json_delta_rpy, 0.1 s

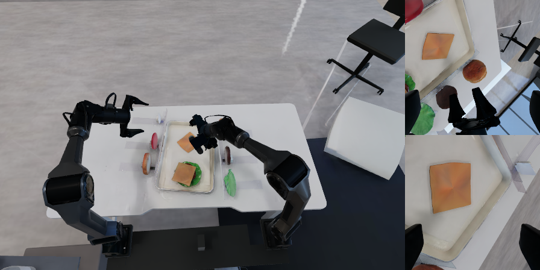R 379 -13 155, 44 37 -82, 62 54 57, 87. L 394 202 256, 38 -66 -65, 71 -24 66, 99. Camera -128 -2 959, 53 -3 -85, -4 -100 1

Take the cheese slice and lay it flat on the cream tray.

{"right": {"grip": 0.88}, "left": {"grip": 1.00}}
